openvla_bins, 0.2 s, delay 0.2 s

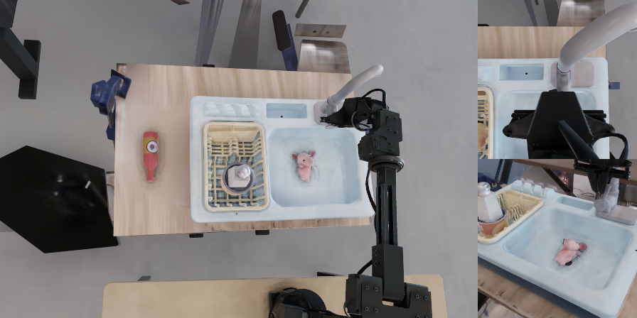R 197 -78 708, -18 -12 98, 98 0 18, 0. Camera 759, 18 -23 -96

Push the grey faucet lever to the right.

123 138 118 119 128 127 65
